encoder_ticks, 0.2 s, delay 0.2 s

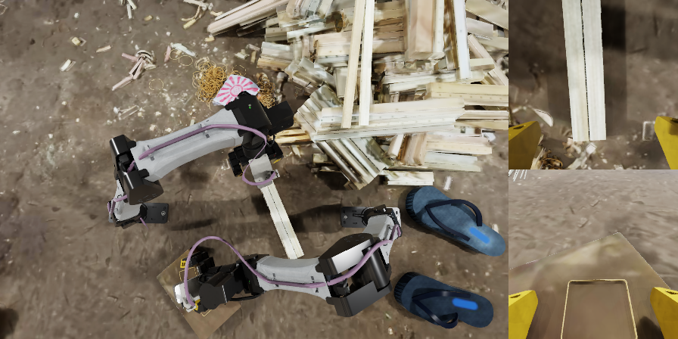R joints 108 133 86 21 0 0, -198 193 79, -29 85 -45, 95 32 -1, 93. L joints -62 131 123 -84 19 95, 154 -9 125, -31 -11 -94, -39 92 2, 94. Camera 47 -5 715, 16 1 -99, 2 -100 -1
3280,3562,3026,2282,2045,2050,93,1341,3540,3446,1087,2267,3130,94

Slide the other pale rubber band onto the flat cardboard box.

3278,3429,2930,2243,2049,2049,94,1341,3539,3442,1093,2269,3127,94
